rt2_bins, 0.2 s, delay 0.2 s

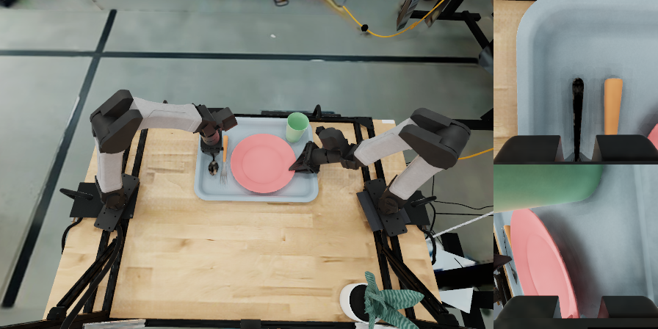R 137 -149 34, 20 71 -68, -19 -65 -73, 7. L 193 146 29, 27 0 -96, 3 -100 1, 4. Camera -265 35 927, 43 -2 -90, 1 -100 2

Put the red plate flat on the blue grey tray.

0 128 128 128 128 128 128 255 128 128 128 128 128 128 255
